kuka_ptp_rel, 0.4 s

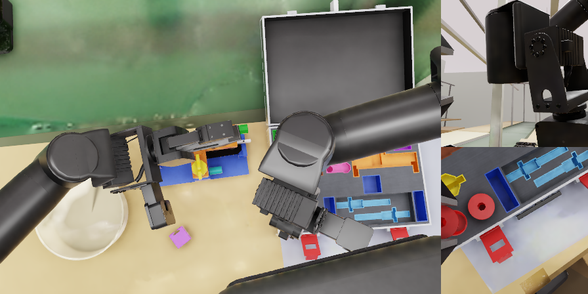R joints -58 -27 105 -108 38 -51 81, 144 -92 99, -17 -19 -97, -78 62 1, 35. L joints -37 45 -77 -86 -63 -38 52, 310 9 251, 0 -97 26, 0 -26 -97, 43. Camera 190 50 904, 15 -3 -99, -22 -98 0

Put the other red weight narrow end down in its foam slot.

R: PTP_REL {A1 0.91, A2 0.55, A3 0.36, A4 1.76, A5 2.24, A6 -0.47, A7 -1.77}
R: GRIP(0.0)
L: GRIP(42.0)
